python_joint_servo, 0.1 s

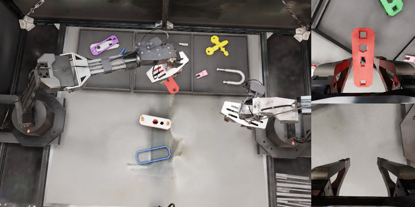R joints -2 -25 51 -2 64 107, 12 -269 102, -1 0 -100, -32 -95 0, 49. L joints 18 34 -24 1 80 -106, 164 -20 100, -1 -2 -100, 58 -81 1, 37. Camera -164 10 1061, 23 1 -97, 5 -100 0
right.servo_j([-0.036, -0.431, 0.894, -0.028, 1.112, 1.873])
right.gripper.move(0.049)
left.servo_j([0.321, 0.592, -0.413, 0.022, 1.398, -1.850])
left.gripper.move(0.037)

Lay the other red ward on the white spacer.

left.servo_j([0.298, 0.544, -0.377, 0.031, 1.388, -1.665])
left.gripper.move(0.000)
